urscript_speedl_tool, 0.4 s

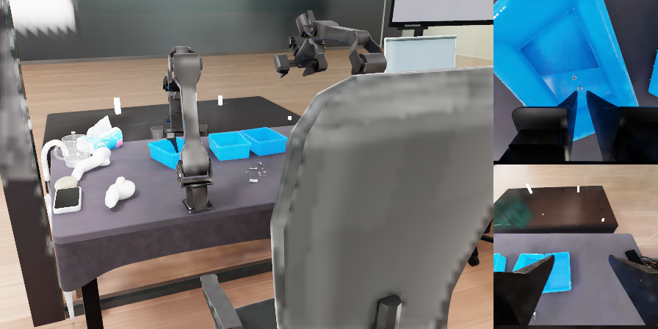R 165 251 1564, -28 66 70, 93 1 36, 85. L -220 485 1398, -1 100 1, 98 0 17, 14. Camera 521, 0 35 94, 100 0 0

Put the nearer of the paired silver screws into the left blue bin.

speedl(in_tool([0.000, 0.000, 0.000, 0.00, 0.00, 0.00]), a=5) # right
rq_move(2) # right
speedl(in_tool([-0.016, 0.011, -0.056, 0.01, 0.11, 0.01]), a=5) # left
rq_move(214) # left
